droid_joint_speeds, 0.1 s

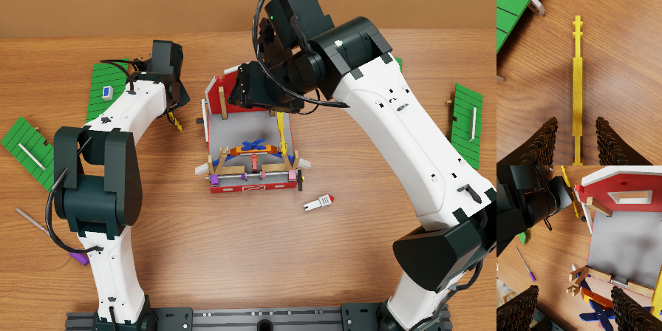R joints 29 112 118 -67 -22 28, 382 27 270, 20 53 -83, 16 -85 -51, 60. L joints -7 130 94 -30 -17 -33, 523 239 49, 43 25 -87, 49 -87 0, 33. Camera 67 33 789, 35 0 -94, -2 -100 0

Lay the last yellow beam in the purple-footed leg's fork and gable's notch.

[0.00, 0.00, 0.00, 0.00, 0.00, 0.00, 0.39, 0.05, 0.21, 0.11, 0.13, 0.01, 0.07, 0.65]
